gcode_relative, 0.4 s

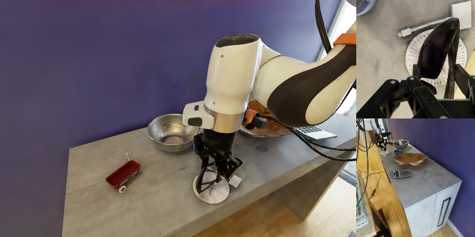R 388 528 60, 3 2 -100, -99 -13 -4, 52. Camera 153 773 446, 73 -43 -54, -51 -86 -1

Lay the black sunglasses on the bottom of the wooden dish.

G91 G1 X0.3 Y-0.3 Z2.8 A-0.1 B0.2 C0.1 S11.0
